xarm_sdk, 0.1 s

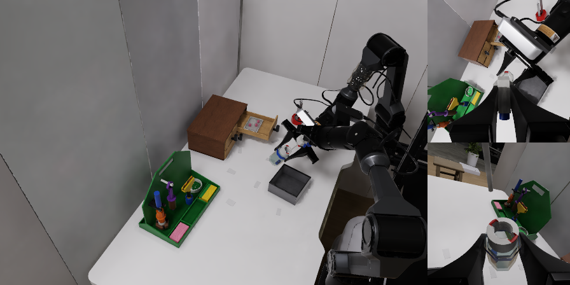R 269 20 173, 49 85 -22, 83 -37 41, 40. L 197 50 304, 60 -46 -65, -79 -42 -44, 14. Camera 95 842 1046, 32 -63 -71, -89 -45 0
right.set_servo_cartesian([268.8, 19.6, 172.7, 117.8, -62.2, 125.1])
right.set_gripper_position(340)
left.set_servo_cartesian([196.6, 50.5, 303.6, -146.2, -38.2, -84.6])
left.set_gripper_position(118)

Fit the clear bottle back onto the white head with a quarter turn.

right.set_servo_cartesian([262.8, 35.0, 178.7, 114.2, -61.7, 130.4])
right.set_gripper_position(251)
left.set_servo_cartesian([196.8, 50.5, 303.6, -146.2, -38.2, -84.6])
left.set_gripper_position(0)
